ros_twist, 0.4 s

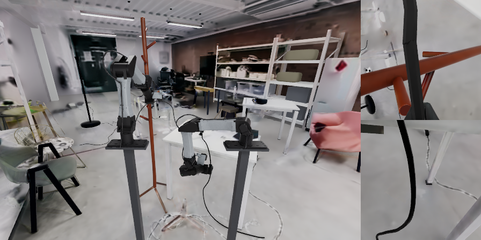R 238 -150 695, 76 -54 -36, -51 -84 18, 94. L 451 262 1122, 72 -7 -69, -69 -14 -71, 4. Camera -741 4 1407, 94 3 -34, 3 -100 0

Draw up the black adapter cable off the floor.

right_twist: {linear: {x: 0.000, y: 0.000, z: 0.000}, angular: {x: 0.00, y: 0.00, z: 0.00}}
right_gripper: {position: 0.095}
left_twist: {linear: {x: 0.023, y: 0.022, z: 0.002}, angular: {x: 0.00, y: 0.00, z: 0.00}}
left_gripper: {position: 0.000}
